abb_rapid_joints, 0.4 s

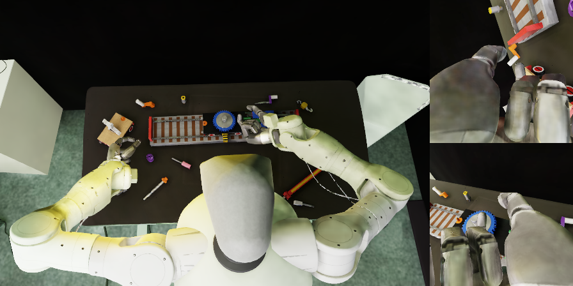R joints 55 -51 22 105 96 -38 3, 490 -73 196, 88 46 -11, 44 -70 57, 33, tips -33 -75 200, -29 -113 200, -15 -76 99, 4 -80 92, 22 -87 79. L joints 118 -79 -63 109 -6 -35 -4, 435 344 117, 58 -66 -48, 35 74 -58, 26, tips -34 87 194, -32 119 193, -12 79 97, 5 80 91, 24 86 80. Camera 3 52 1301, 32 -1 -95, -7 -100 -1
T_ROB_R: MoveAbsJ [54.9,-51.4,22.2,105.1,95.9,-38.3,2.7], vmax, fine, tool0;
T_ROB_R: g_MoveTo 32.8;
T_ROB_R: Set_thumb [-32.9,-75.3,200.3];
T_ROB_R: Set_index [-29.0,-113.5,199.5];
T_ROB_R: Set_middle [-15.5,-75.6,99.5];
T_ROB_R: Set_ring [3.7,-80.2,92.2];
T_ROB_R: Set_little [22.1,-87.1,79.0];
T_ROB_L: MoveAbsJ [117.7,-78.7,-63.0,109.4,-6.3,-35.1,-4.3], vmax, fine, tool0;
T_ROB_L: g_MoveTo 25.8;
T_ROB_L: Set_thumb [-33.8,86.7,194.0];
T_ROB_L: Set_index [-31.7,119.4,193.0];
T_ROB_L: Set_middle [-12.3,79.1,97.4];
T_ROB_L: Set_ring [5.3,80.3,91.2];
T_ROB_L: Set_little [24.5,85.6,80.4];

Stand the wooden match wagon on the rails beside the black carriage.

T_ROB_R: g_MoveTo 34.2;
T_ROB_R: Set_thumb [-32.7,-76.0,200.0];
T_ROB_R: Set_index [-28.8,-113.0,199.3];
T_ROB_R: Set_middle [-15.4,-75.6,99.5];
T_ROB_L: MoveAbsJ [119.7,-80.3,-64.6,106.5,-11.7,-32.8,-5.2], vmax, fine, tool0;
T_ROB_L: g_MoveTo 29.3;
T_ROB_L: Set_middle [-12.2,79.1,97.4];
